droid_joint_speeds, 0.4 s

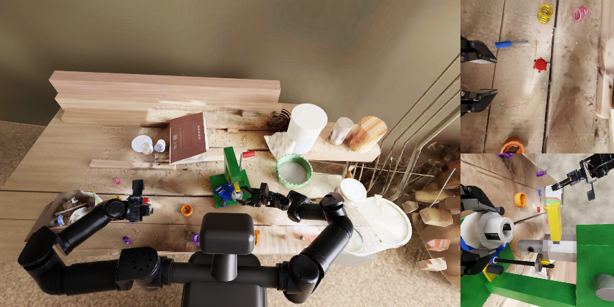R joints 107 -134 -52 -87 -67 -37 18, 427 -56 94, 23 94 -26, 97 -23 -1, 56. L joints -81 99 -99 -127 129 41 53, 303 399 126, 28 10 -96, 13 -99 -6, 41. Camera -110 -7 1276, 56 0 -83, 4 -100 2

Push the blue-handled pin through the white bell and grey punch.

[0.03, -0.23, -0.10, 0.26, -0.18, 0.06, 0.11, 0.61, 0.04, 0.16, -0.09, 0.18, -0.11, -0.07, -0.27, 0.62]
